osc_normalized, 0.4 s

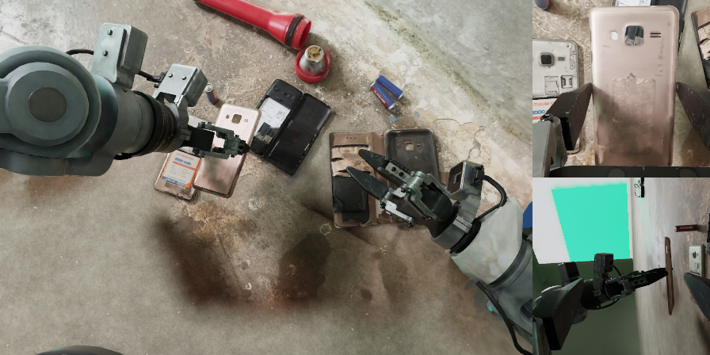R 382 -67 157, 26 97 0, 0 0 -100, 84. L 364 109 89, 29 -36 -89, 1 -93 38, 68. Camera 216 -16 706, 19 8 -98, 35 -94 -1

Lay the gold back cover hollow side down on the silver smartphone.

[0.000, 0.000, 0.000, 0.000, 0.000, 0.000, -0.66, -0.059, 0.031, -0.089, 0.329, -0.002, 0.004, -0.13]
